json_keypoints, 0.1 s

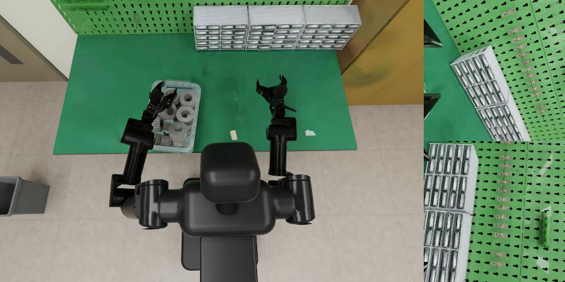R 622 -257 305, 99 12 0, 12 -99 7, 106. L 560 228 326, 89 -39 -22, -45 -85 -28, 56. Camera -34 40 1261, 32 0 -95, -3 -100 -1
{"right": {"points": [503.0, -271.8, 304.1, 614.3, -194.5, 300.5, 629.9, -319.4, 309.0]}, "left": {"points": [453.0, 275.4, 352.1, 543.0, 195.6, 315.0, 577.1, 260.5, 336.3]}}

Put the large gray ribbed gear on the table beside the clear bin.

{"left": {"points": [443.7, 280.0, 363.6, 522.6, 198.5, 309.5, 563.5, 256.5, 333.7]}}
